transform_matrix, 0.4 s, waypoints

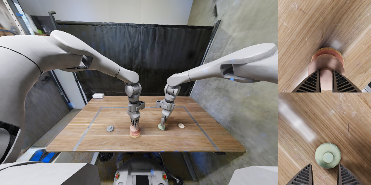R 345 -186 74, 0 0 -100, 75 -66 0, 48. L 300 65 95, 0 0 -100, -75 -66 0, 24. Base. Camera -117 29 643, 87 0 -49, 1 -100 1
right matrix: 0.657 0.754 -0.002 0.345 0.754 -0.657 -0.004 -0.186 -0.005 0.001 -1.000 0.074; gripper: 0.048
left matrix: 0.661 -0.751 0.000 0.300 -0.751 -0.661 0.002 0.065 -0.001 -0.001 -1.000 0.095; gripper: 0.024
base: 0.000 0.000 0.000

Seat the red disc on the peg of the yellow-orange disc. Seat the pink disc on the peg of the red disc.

right matrix: 0.657 0.754 -0.002 0.347 0.754 -0.657 -0.004 -0.194 -0.004 0.001 -1.000 0.074; gripper: 0.049
left matrix: 0.661 -0.750 0.000 0.298 -0.750 -0.661 0.002 0.063 -0.002 -0.001 -1.000 0.092; gripper: 0.018
